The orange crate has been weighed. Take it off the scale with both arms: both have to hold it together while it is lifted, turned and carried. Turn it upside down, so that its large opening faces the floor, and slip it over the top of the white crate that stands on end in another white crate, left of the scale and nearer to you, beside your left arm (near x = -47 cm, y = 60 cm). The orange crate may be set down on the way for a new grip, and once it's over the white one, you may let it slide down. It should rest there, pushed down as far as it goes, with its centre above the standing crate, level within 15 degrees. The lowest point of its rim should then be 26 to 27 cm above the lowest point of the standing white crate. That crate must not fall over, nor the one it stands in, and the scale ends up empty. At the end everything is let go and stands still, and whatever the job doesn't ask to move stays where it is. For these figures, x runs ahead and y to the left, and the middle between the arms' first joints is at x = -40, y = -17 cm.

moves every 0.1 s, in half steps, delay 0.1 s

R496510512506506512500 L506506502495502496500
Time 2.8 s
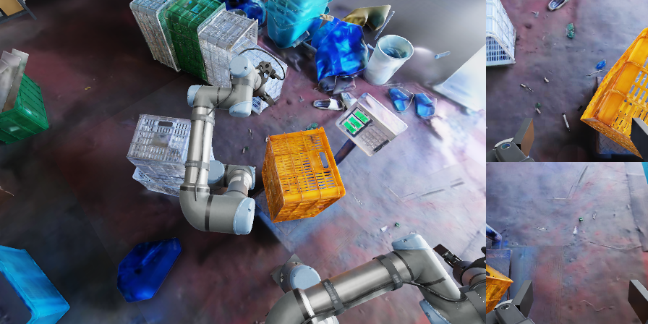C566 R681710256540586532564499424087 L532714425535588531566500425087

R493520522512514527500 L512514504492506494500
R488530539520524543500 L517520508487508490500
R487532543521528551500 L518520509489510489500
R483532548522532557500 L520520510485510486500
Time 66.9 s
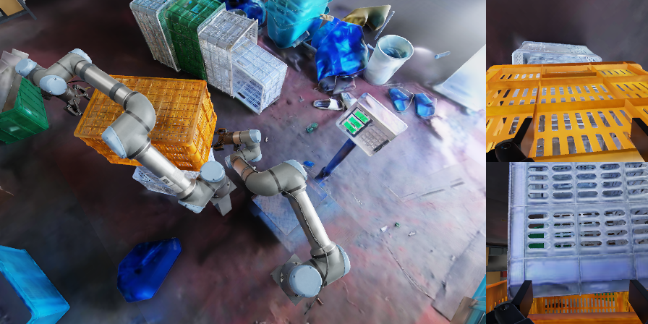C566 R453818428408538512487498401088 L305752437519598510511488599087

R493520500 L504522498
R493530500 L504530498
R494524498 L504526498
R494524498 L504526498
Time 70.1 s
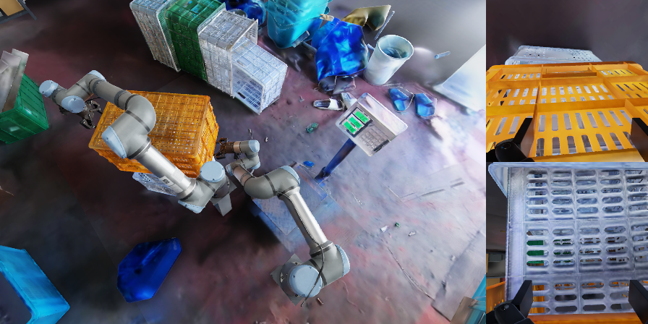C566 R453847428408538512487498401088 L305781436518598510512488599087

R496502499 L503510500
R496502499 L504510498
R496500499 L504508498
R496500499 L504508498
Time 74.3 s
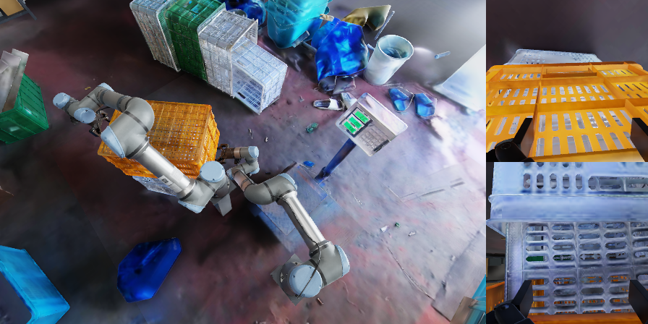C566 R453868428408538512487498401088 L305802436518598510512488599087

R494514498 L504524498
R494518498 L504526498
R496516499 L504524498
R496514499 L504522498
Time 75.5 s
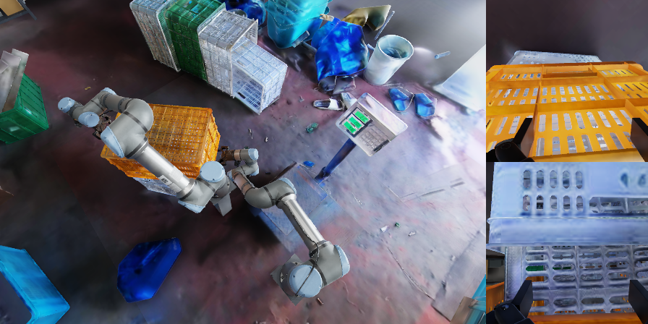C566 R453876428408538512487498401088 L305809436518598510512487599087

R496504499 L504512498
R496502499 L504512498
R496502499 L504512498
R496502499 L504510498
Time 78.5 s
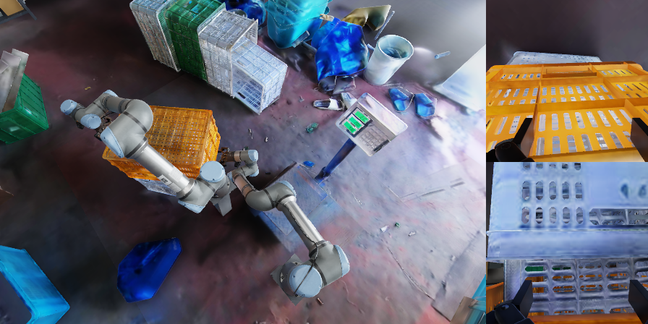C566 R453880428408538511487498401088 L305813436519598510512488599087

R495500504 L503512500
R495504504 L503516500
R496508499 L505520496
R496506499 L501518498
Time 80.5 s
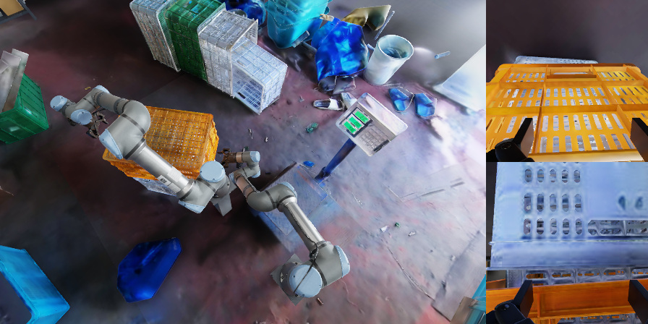C566 R456883427408538511487498401087 L296806438519598510512488599087

R512496501 L496466499
R517496501 L496462499
R516496502 L496462499
R516496499 L497462498
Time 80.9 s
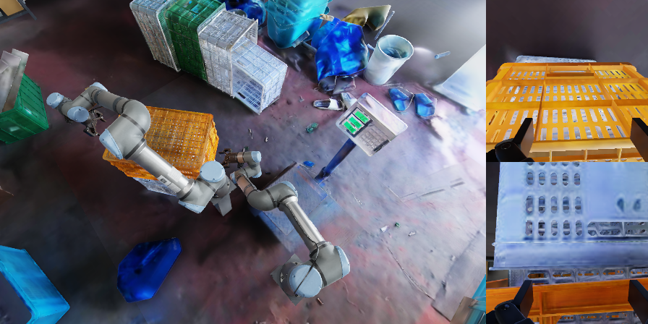C566 R458883427408538511487498401087 L296801438519598510512488599087

R512496501 L497468498
R514496501 L497468498
R516494502 L497466498
R522494501 L497460498
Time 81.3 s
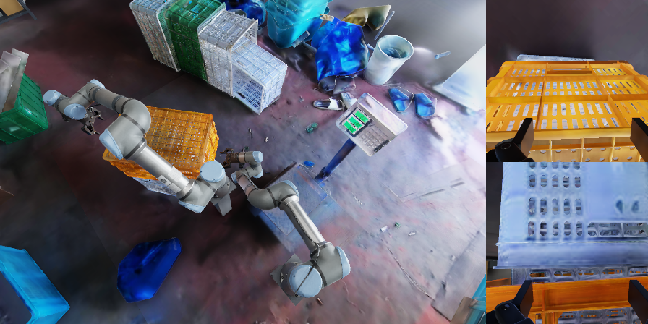C566 R461883427408538511487498401087 L296796438519598510512488599087

R520492503 L498462499
R520492503 L498462499
R516494502 L498470499
R518492503 L498470499
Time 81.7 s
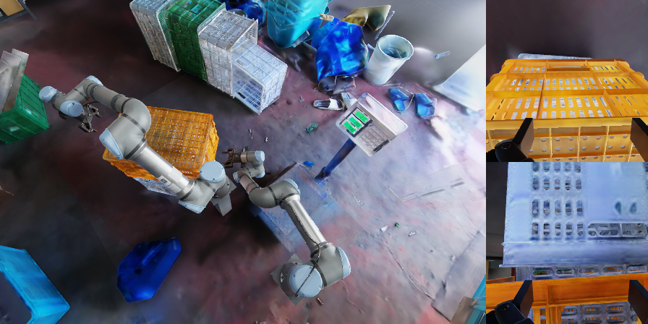C566 R464882427408538511487498401087 L295790438519598510512488599087

R518490503 L500472497
R520488503 L500470497
R519490502 L500474497
R518492503 L498474499
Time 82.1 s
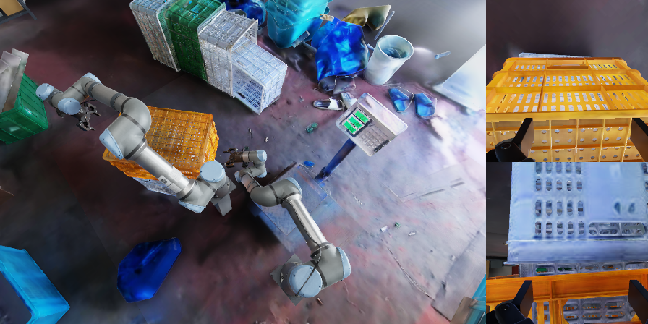C566 R468880428408538511487498401087 L296786438519598510512488599087

R515492504 L498476499
R512494504 L498480499
R510494503 L498484499
R512494501 L498486499
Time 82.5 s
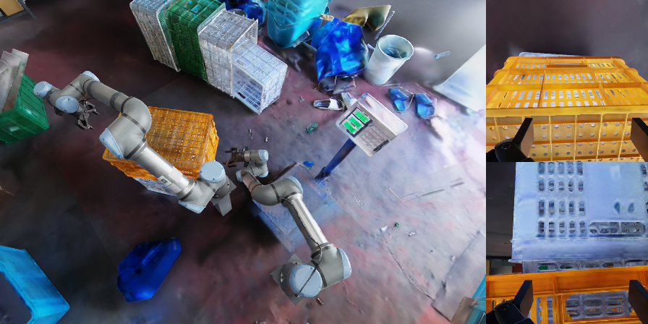C566 R470880428408538511487499401087 L295784438519598510512488599087

R512492501 L498486499
R510492503 L500486497
R509492505 L500486497
R509494502 L500486497
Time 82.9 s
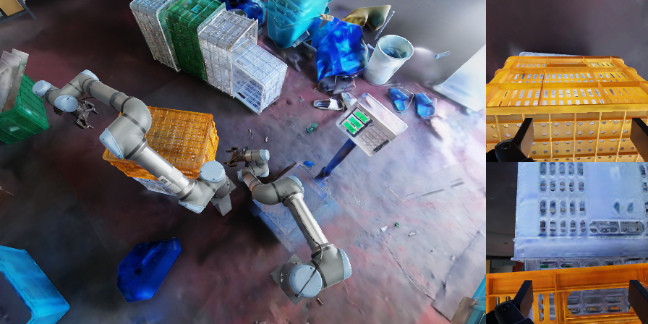C566 R472879428408538511487499401087 L296782438519598510512488599087

R509494502 L498488499
R507494500 L498488499
R506494502 L498488499
R506496502 L500490497
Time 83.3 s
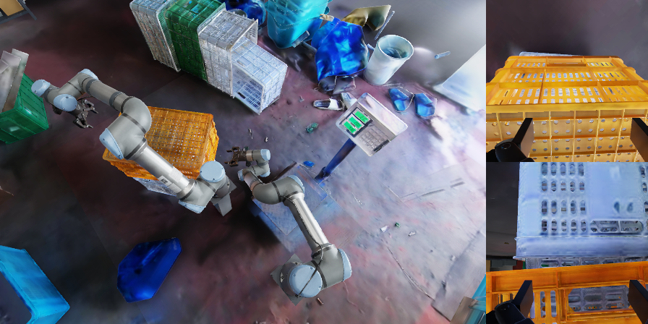C566 R473878428408538511487498401087 L295781438519598510512488599087

R506496502 L498490499
R504496501 L498492499
R509492502 L498490499
R514490505 L500490497
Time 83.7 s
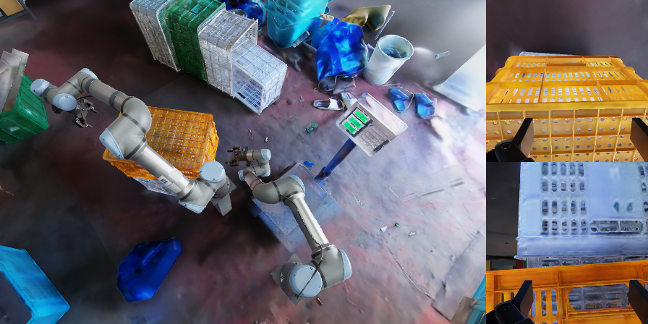C566 R474878428408538511487498401087 L295780438519598510512488599087

R512490504 L500490497
R506496502 L500492497
L500494497
L498494499
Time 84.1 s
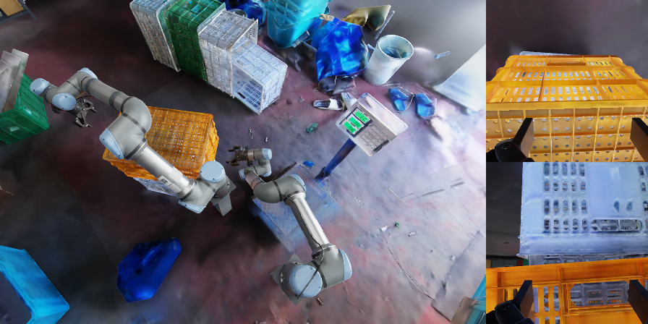C566 R475877429408538511487498401087 L295779438519598510512488599087

hold
hold
hold
hold
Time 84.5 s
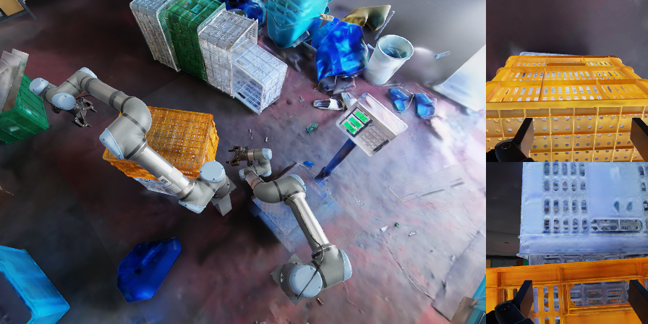C566 R475877429408538511487499401087 L295778438519598510512488599087

hold
hold
hold
hold
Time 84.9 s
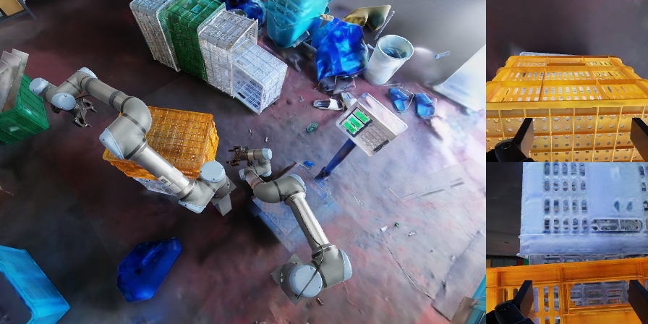C566 R475877429408538511487499401087 L295778438519598510512488599087

hold
hold
hold
hold
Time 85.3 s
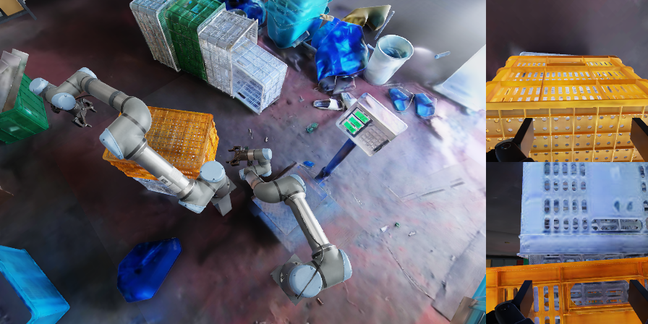C566 R475877429408538511487499401087 L295778438519598510512488599087

hold
hold
hold
hold
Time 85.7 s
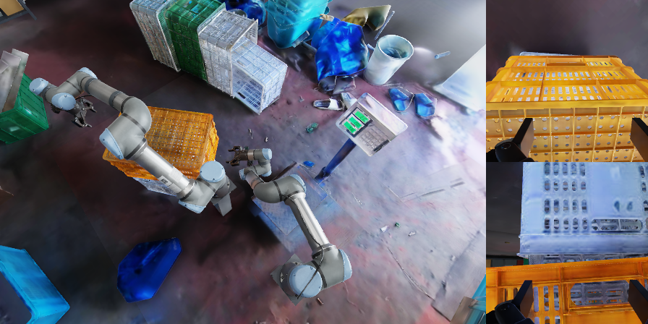C566 R475877429408538511487499401087 L295778438519598510512488599087

done
